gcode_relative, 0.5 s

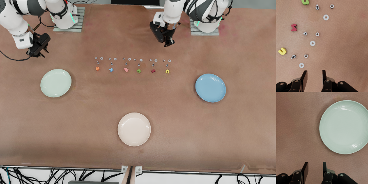R 361 -530 174, 0 1 -100, 88 -47 0, 32. L 254 189 150, 0 0 -100, -89 -46 0, 33. Camera 870 25 1033, -31 0 -95, -2 100 1

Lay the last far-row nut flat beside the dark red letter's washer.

M2
